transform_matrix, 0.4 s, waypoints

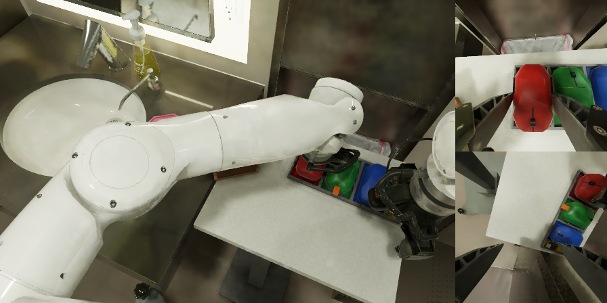R 364 -317 131, 12 -3 -99, 99 10 11, 85. L 549 -196 40, 38 -13 -92, -32 -95 0, 62. Camera 85 -56 705, 56 8 -83, 15 -99 0
right matrix: -0.093 0.989 0.118 0.364 0.995 0.097 -0.031 -0.317 -0.042 0.115 -0.993 0.131; gripper: 0.085
left matrix: 0.866 -0.322 0.382 0.549 -0.295 -0.947 -0.129 -0.196 0.403 -0.001 -0.915 0.040; gripper: 0.062

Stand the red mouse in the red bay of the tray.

right matrix: -0.098 0.989 0.114 0.364 0.994 0.102 -0.031 -0.317 -0.042 0.111 -0.993 0.131; gripper: 0.086
left matrix: 0.864 -0.329 0.381 0.549 -0.302 -0.944 -0.132 -0.195 0.403 -0.001 -0.915 0.030; gripper: 0.020
